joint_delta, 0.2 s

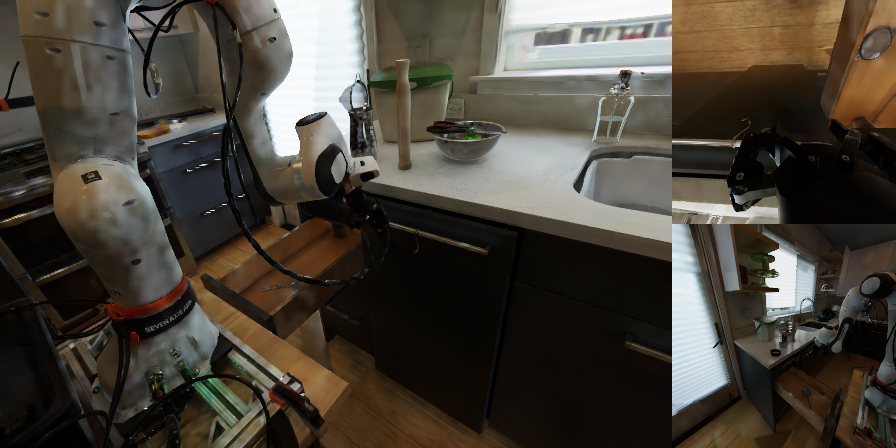R joints -12 16 -8 -151 -38 188 22, 484 -101 -94, 33 -6 -94, 4 100 -5, 85. Camera -100 -567 370, 62 61 -50, 64 -76 -13

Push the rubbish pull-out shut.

R488514495527491494481500
